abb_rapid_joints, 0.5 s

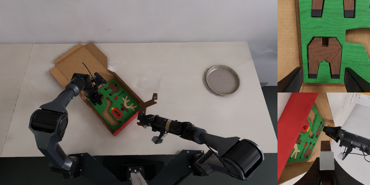R joints 28 85 -18 -41 -44 -87, 202 -27 139, 37 85 -38, -11 45 89, 10. L joints -13 113 -69 -3 51 39, 347 225 50, 2 -1 -100, -75 -66 -1, 57. Camera 7 -11 956, 37 -1 -93, -2 -100 0
T_ROB_R: MoveAbsJ [28.2,85.5,-17.9,-41.4,-44.2,-87.1], vmax, fine, tool0;
T_ROB_R: g_MoveTo 9.8;
T_ROB_L: MoveAbsJ [-13.0,113.4,-68.8,-2.9,51.5,38.6], vmax, fine, tool0;
T_ROB_L: g_MoveTo 57.3;

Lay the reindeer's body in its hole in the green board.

T_ROB_R: g_MoveTo 0.0;
T_ROB_L: MoveAbsJ [-15.5,104.5,-75.7,-6.6,66.8,31.6], vmax, fine, tool0;
T_ROB_L: g_MoveTo 57.4;
